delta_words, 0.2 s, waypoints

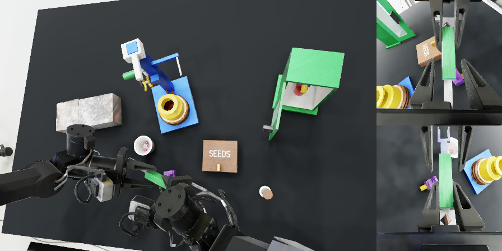R -197 574 -26, -61 64 47, 29 -37 88, 18. L -232 579 -11, 93 35 -15, -28 38 -88, 36. Camera 703, -23 96 18, 97 23 0

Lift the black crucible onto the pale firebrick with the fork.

R up 1 away 1 tipaway 0 close 18 L right 5 down 3 near 1 tipaway 0 open 1
